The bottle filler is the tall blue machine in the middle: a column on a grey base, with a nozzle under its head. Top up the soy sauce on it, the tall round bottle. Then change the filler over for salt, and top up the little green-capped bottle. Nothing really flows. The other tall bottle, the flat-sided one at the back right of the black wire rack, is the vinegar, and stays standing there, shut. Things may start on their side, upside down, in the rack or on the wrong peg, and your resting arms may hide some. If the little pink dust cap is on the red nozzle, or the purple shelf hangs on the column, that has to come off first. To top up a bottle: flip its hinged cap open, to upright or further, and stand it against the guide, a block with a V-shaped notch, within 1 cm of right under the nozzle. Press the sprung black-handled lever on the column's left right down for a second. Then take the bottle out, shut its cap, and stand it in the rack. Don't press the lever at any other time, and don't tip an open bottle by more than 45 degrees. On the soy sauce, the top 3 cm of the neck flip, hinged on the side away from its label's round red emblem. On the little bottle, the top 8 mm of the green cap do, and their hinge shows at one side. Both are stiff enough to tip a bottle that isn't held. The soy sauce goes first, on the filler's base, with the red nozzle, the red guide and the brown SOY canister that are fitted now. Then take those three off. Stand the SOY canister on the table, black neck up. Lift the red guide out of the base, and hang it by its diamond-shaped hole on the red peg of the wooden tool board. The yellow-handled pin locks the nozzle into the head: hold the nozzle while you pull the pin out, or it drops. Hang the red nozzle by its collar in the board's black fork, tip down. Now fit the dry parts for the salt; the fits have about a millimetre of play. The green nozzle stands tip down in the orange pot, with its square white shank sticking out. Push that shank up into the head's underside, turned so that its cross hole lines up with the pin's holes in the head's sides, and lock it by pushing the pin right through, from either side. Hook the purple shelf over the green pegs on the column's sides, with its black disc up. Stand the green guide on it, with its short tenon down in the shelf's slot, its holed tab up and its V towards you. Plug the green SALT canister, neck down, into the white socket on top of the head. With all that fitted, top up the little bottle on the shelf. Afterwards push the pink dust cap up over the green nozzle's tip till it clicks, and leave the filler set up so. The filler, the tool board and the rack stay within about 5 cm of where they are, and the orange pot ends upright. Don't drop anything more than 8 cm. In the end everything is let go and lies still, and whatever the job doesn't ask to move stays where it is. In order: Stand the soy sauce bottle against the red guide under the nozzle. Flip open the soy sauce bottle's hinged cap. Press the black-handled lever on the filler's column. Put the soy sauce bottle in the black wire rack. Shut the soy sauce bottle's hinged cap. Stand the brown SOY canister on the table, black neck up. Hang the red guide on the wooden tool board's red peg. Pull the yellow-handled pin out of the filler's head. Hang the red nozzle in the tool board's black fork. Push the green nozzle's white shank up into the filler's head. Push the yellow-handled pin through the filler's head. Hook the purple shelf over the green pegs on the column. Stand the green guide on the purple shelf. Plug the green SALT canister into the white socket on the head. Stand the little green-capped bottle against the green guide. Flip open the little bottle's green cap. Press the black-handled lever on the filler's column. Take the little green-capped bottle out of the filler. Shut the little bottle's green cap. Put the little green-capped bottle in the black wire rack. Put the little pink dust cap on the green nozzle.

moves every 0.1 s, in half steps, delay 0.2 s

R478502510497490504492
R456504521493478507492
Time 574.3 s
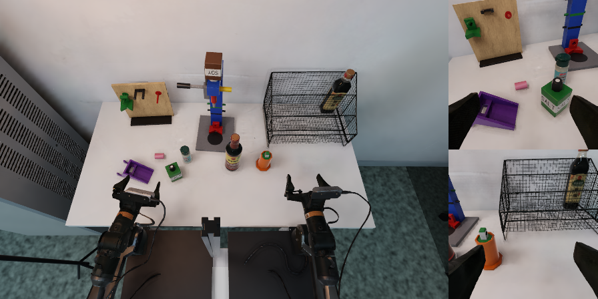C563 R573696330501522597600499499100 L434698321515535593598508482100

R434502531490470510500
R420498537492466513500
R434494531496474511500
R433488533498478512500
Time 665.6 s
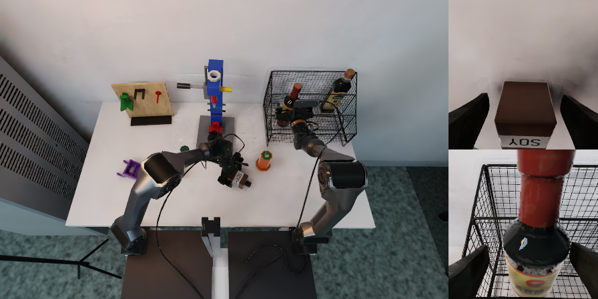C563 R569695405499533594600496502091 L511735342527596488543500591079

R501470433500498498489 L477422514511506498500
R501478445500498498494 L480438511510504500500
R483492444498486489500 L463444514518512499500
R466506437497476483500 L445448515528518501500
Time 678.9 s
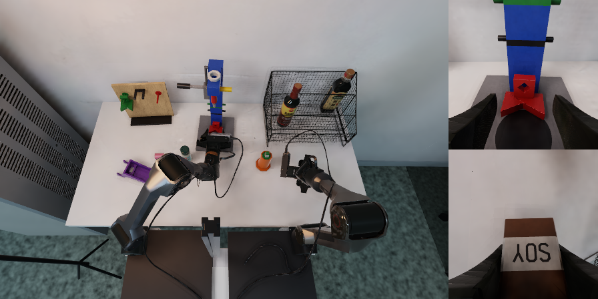C563 R587730343529589535509461592050 L494722389508526596600496493061

R585492503477498468490
R577490503479498470490
R571488500478498474490
R563488499480500476490
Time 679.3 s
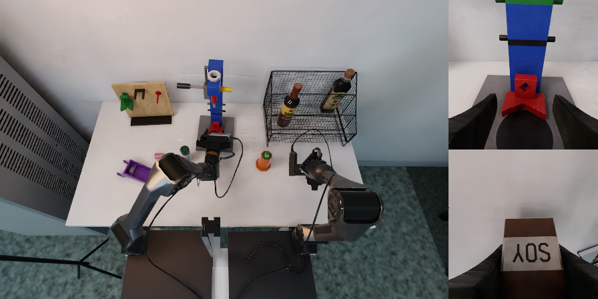C563 R598730343541587525502472596050 L494722389508526596600495493061

R559488498481500478490
R551490499483502479490
R545488498485502481490
R539488497487502481490
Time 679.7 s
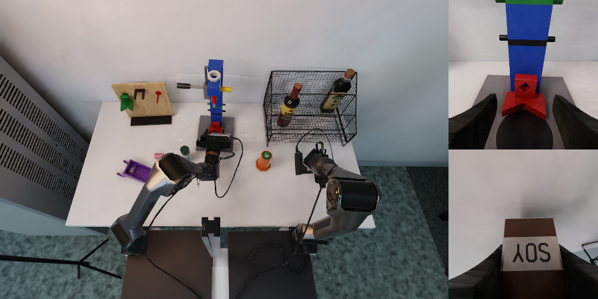C563 R606731343549586517498481598050 L494722389508526596600495493061

R535488496487502483490
R533488496487502483490
R529488497488502486490
R529486495488500486490
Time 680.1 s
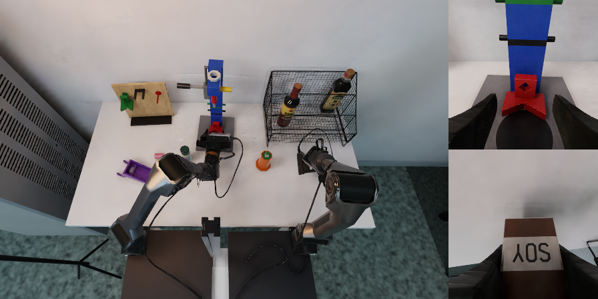C563 R610731343554583512497488599050 L494722389508526596600495493061

R529486495487500483490
R525486494487502483490
R521486496487502483490
R517486495492502488490
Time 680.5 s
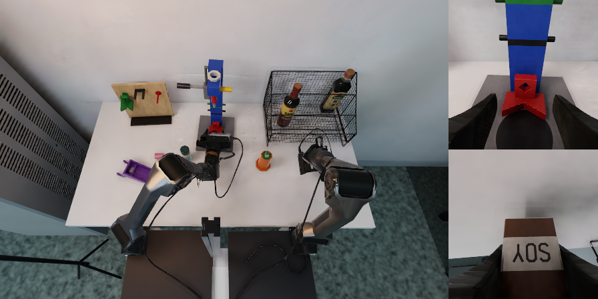C563 R613731343558581507497494600050 L494722389508526596600495493061

R515486496493500491490
R513486496497500491490
R511486496497502491490
R511486496497502491490
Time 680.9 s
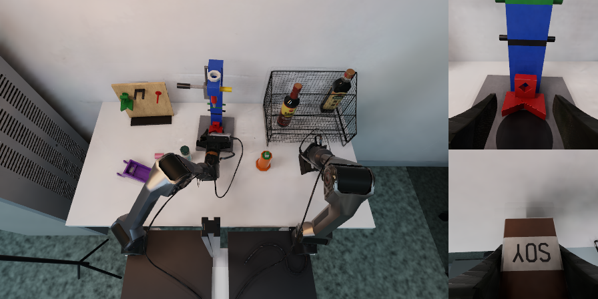C563 R613731343559581505496496600050 L494722389508526596600495493061

R511488498499502494490
R506492499
R502496500
hold
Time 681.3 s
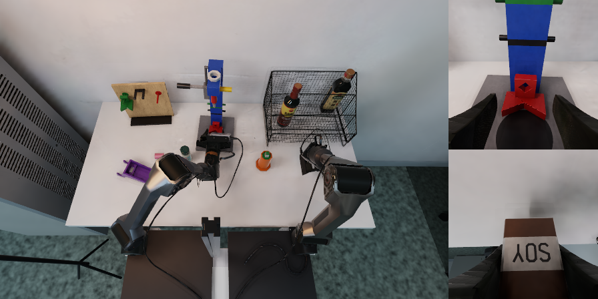C563 R615729342561579504496498600050 L494722389508526596600495493061

hold
hold
R500512502500500502490
R500522502499500504490
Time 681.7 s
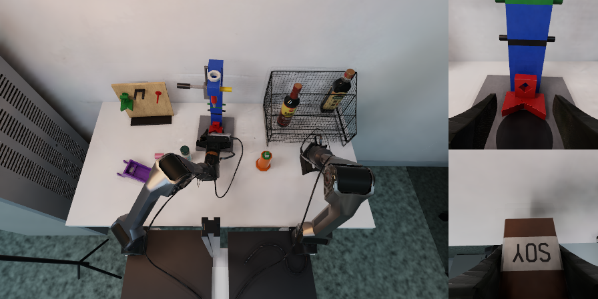C563 R615729342562579504496498600050 L494722389508526596600495493061

R497528504501500506490
R495524503501498506490
R495524503501500506490
R498526500
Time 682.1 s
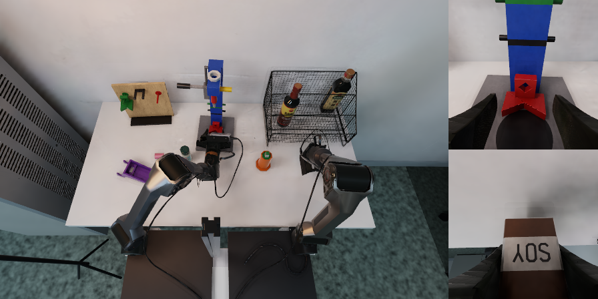C563 R615731343561579504496498600050 L494722389508526596600495493061

R498528498
R498528498
R498528498
R497524495
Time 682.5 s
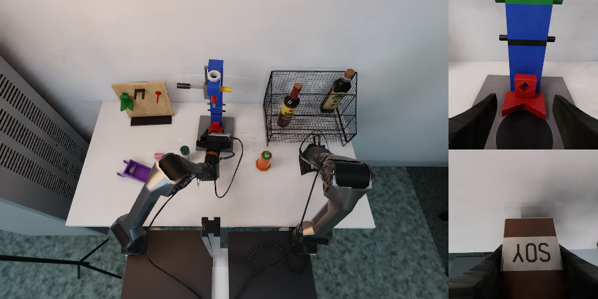C563 R615734343561579504496497600050 L494722389508526596600495493061

R497520491
R497516491
R497514491
R498514489
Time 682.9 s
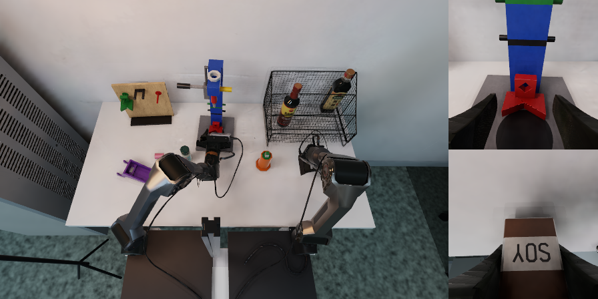C563 R615735344561579505496496600050 L494722389508526596600495493061

R498514489497500504530
R497510491497500504530
R497508495499500504521
R497508495
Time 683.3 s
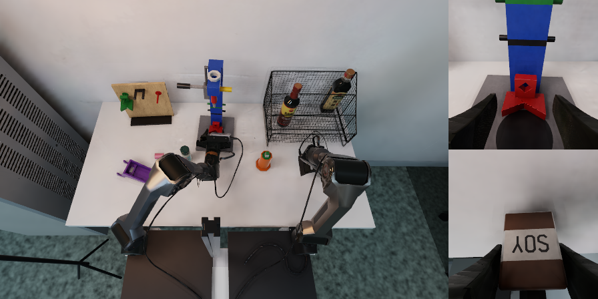C563 R615736343560580505496497600076 L494722389508526596600495493061

R496506497
R496504497
hold
hold
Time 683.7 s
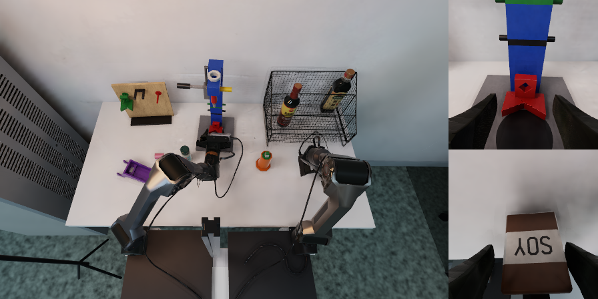C563 R615736343559580505496497600079 L494722389508526596600495493061

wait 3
L501502520502506500500
L502504535504512501500
L503506541504514501500
L503508541502510500500
L506510534498506500500
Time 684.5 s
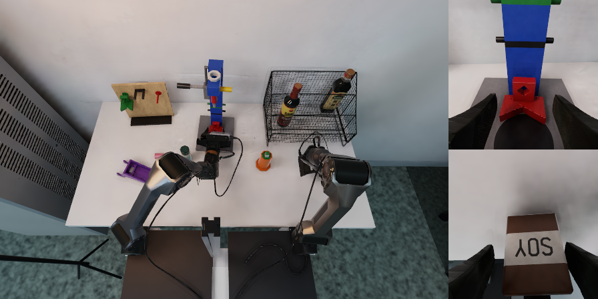C563 R614737343559581504497497600079 L494722393512523597599496489061

L508510526
L506510521
L503510517
L503508517
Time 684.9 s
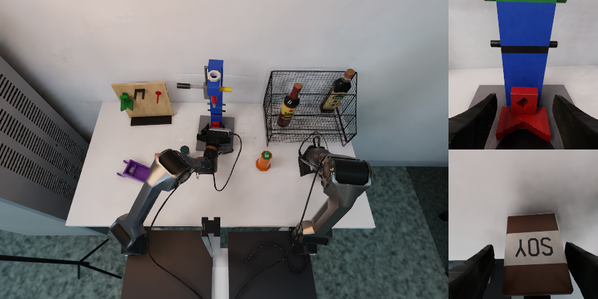C563 R614737343559581504497497600079 L495723397513523596599495488061

L503508519
L503508519
L502508514
L501508508
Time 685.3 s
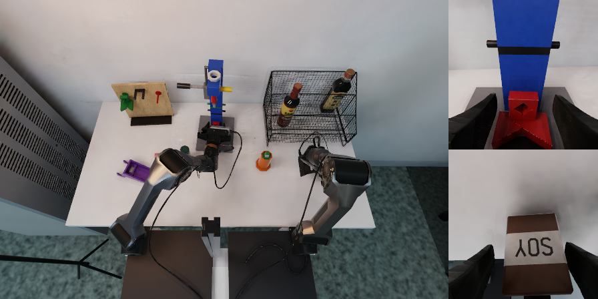C563 R614737343559581504497497600079 L495724399513524596599495488061

L501506504
L502504502
L502504502498502500460
L500504502500502500460
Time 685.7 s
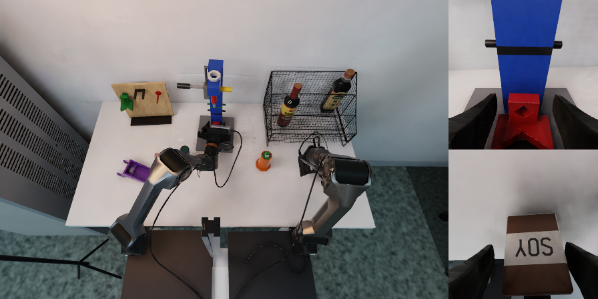C563 R614737343559581504497497600079 L495724400513524596599495488061

L500502502500502500471
L502502500500502500488
L502502500500502500487
L502502500500502500487
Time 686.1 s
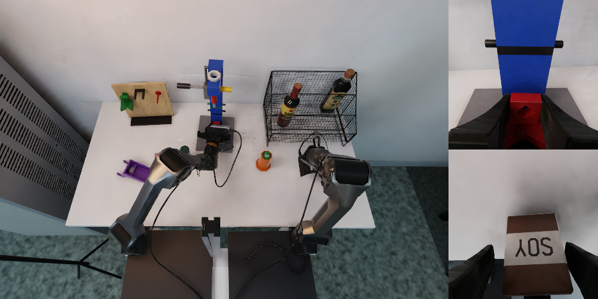C563 R614737343559581504497497600079 L495724400513524596599496487030

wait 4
L501502496
L499500492
L499500492
L499500494
L499500494
L499502494
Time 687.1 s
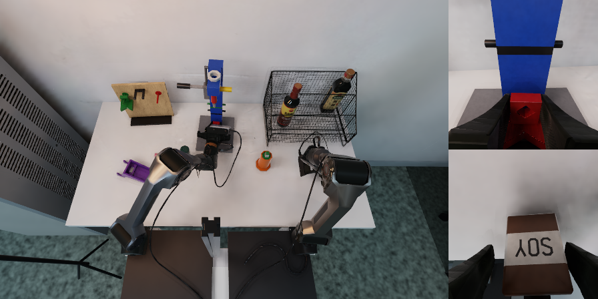C563 R614737343559581504497497600079 L495724400514524596599496487030

L499502494
L499500494
L499500494
L499502496
L497502495
L497502495
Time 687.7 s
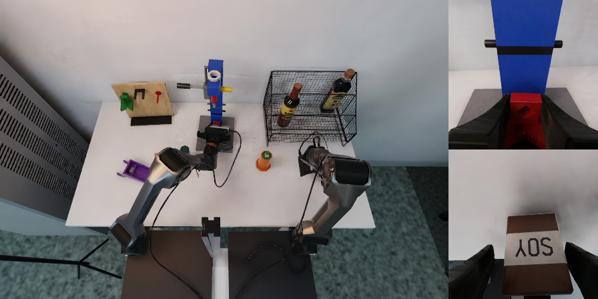C563 R614737343559581504497497600079 L495724400514524596599495486030

L498500500
L500498502
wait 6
L502494500
L500488500
L502488500
L500482500
L500476500
L500478500
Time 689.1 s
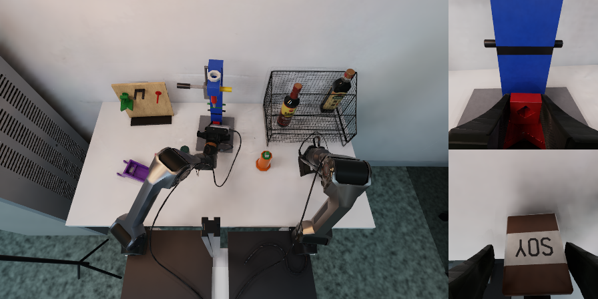C563 R614737343559581504497497600079 L495724400515525596599496486030

L500472500
L500466500
L500466500
L500468500506498499490
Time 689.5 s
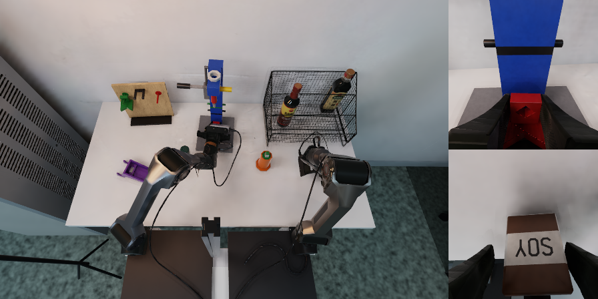C563 R614737343559581504497497600079 L495724400515527595599496486030

L500468502508498499490
L502468502508498499490
L502466502508498499490
L502466502508498499490
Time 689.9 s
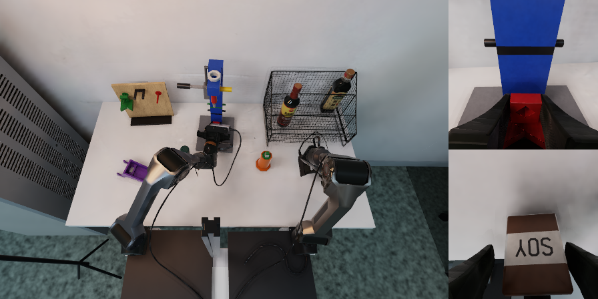C563 R614737343559581504497497600079 L495724400515528595599495486030

L500500500500500500490
hold
L500496500
L500496500
L500496500
L500496500
L500496500
L500496500
hold
L502496502
L502494502
L502494502
L502494502
L502494502
L502496502
L502494502
L502494502
L502496502
L502496502
L502496502
L502496502
L503494505
L505494507
L505494507
L505492507
L505494507
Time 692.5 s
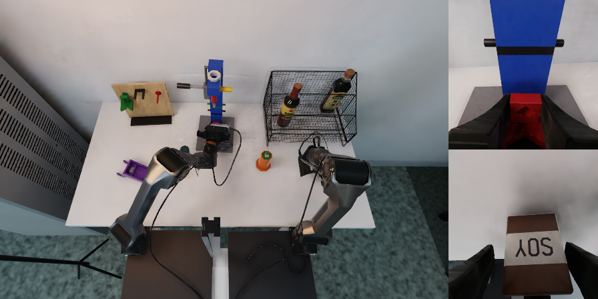C563 R614737343559581504497497600079 L495724400514529595599496486030

L505494505
L505494507
L505492507
L505494505
L503494505
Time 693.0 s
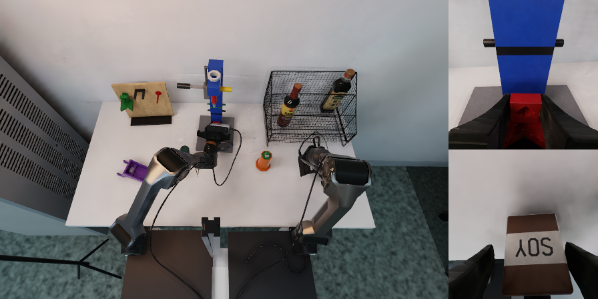C563 R614737343559581504497497600079 L495724400514529595599496487030

L503494505
L503494505
L503488505
L504482503504500499490
L504478503507500497490
L504474503509500497490
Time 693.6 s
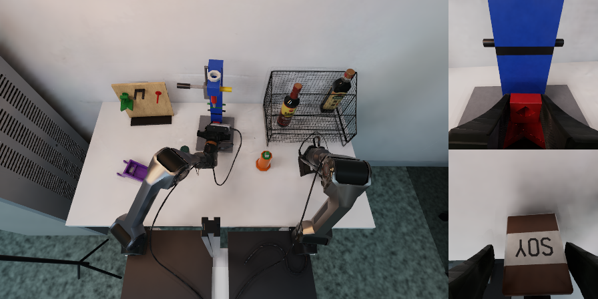C563 R614737343559581504497497600079 L495724400514530595599496487030

L501468504511498498490
L501464504511498498490
L501466504511498498490
L501468504511498498490
L501470504511498498490
L501470504511500498490
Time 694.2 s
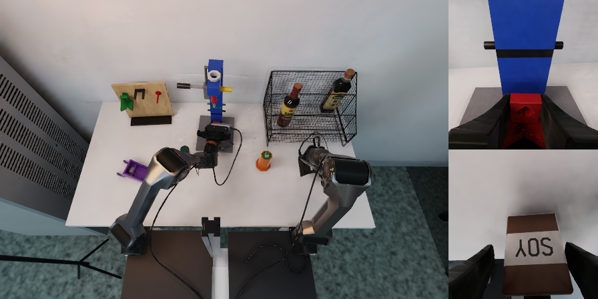C563 R614737343559581504497497600079 L495724400513529595599496487030

L501472504511500498490
L501472504509500497490
L501474504509500497490
L501476504509500497490
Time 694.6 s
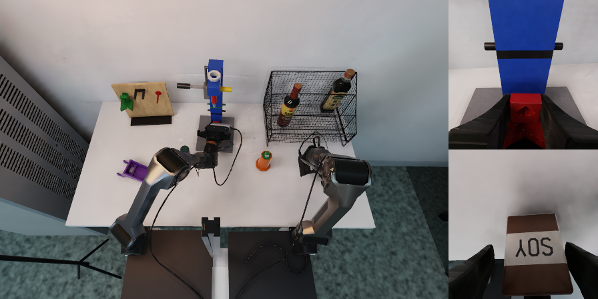C563 R614737343559581504497497600079 L495723400513529595599496487030

L501480504506500499490
L500506498
L499520496493500503490
L499520496493500503490
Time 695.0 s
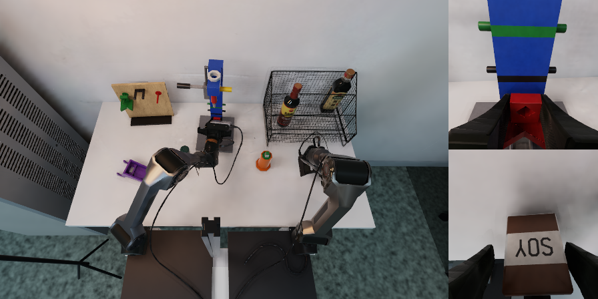C563 R614737343559581504497497600079 L496717401513522597599495487030

L499518496
L499518496
L496516497
L496512497
L496510497
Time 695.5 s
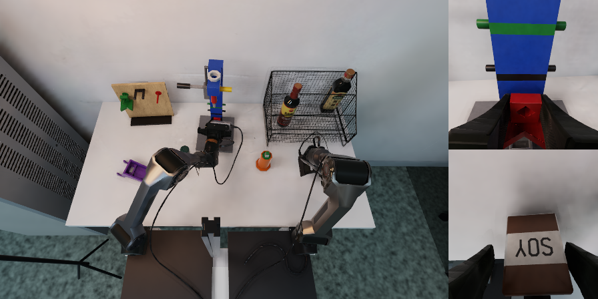C563 R614737343559581504497497600079 L496718401514523596599495487030

L498508498
L498506498
L498506500
L498506500
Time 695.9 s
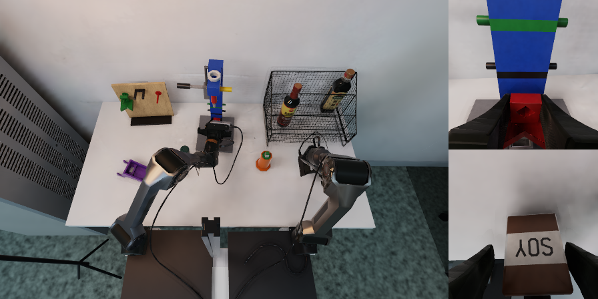C563 R614737343559581504497497600079 L496718401513524596599495488030

L500504500
L500502498
hold
hold
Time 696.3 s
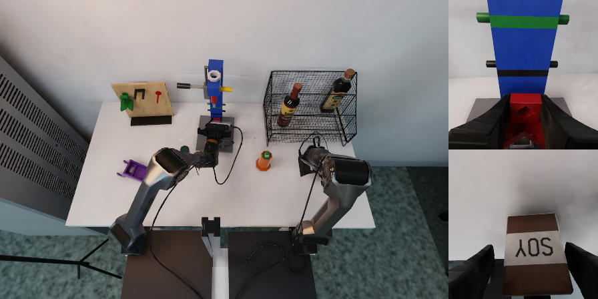C563 R614737343559581504497497600079 L496719401513524596599495488030

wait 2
R484478499 L473488491498498500490
R465456500 L448478483496498501490
R464452500 L448472483496498501490
R467450500502498498467 L438456493496496497490
R471450503504496499467 L434450495498496498490
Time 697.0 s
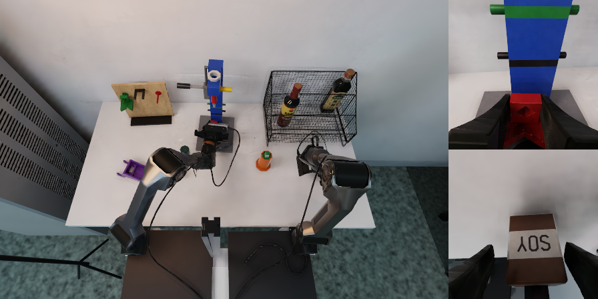C563 R610733342558581504497498600079 L490719398511528595599497489030

R470448507506494499480 L424448495496496497490
R479460504504496499500 L444458496
R482462509510490500500 L443460498498496498490
R481460513516484501500 L438458497498496498490
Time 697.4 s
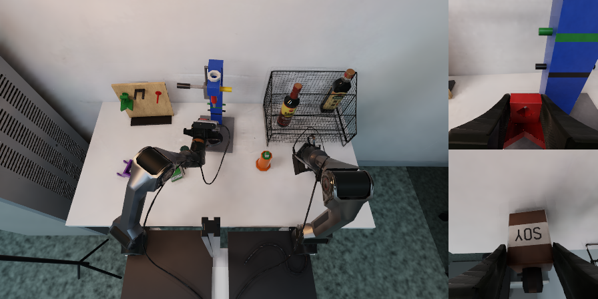C563 R605728342557582507494496600051 L478713397508531595600497492030

R477460514520478503506 L428452494498494498490
R481470513516482503500 L443460498
R478472519516478503500 L443460498500496498490
R475468524520476503500 L438458495500496498490
